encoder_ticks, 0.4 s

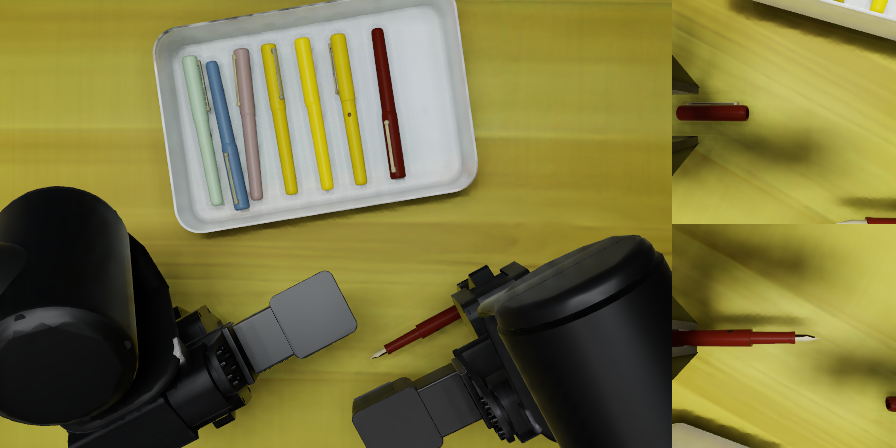R joints -97 -27 134 -135 -54 59 -4, 245 -110 60, 12 6 -99, 87 48 13, 12. L joints -79 38 -119 -122 115 52 52, 200 117 44, -1 1 -100, -89 -46 0, 32. Camera 300 2 698, 2 2 -100, 0 -100 -2
947,1746,3568,511,1429,2723,1997,12,1153,2484,700,657,3355,2638,2637,32

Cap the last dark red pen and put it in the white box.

980,1700,3545,467,1444,2779,1863,0,1154,2482,700,658,3357,2636,2638,32
